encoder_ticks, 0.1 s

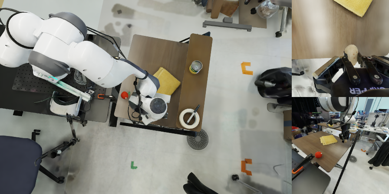R joints -13 47 -3 -99 4 146 75, 639 -182 84, 2 1 -100, 100 -5 2, 29. Camera 601 -310 1119, -4 22 -98, 99 16 0
1896,2581,2014,925,2092,3715,2896,29

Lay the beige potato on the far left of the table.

1909,2562,2001,906,2085,3700,2922,0
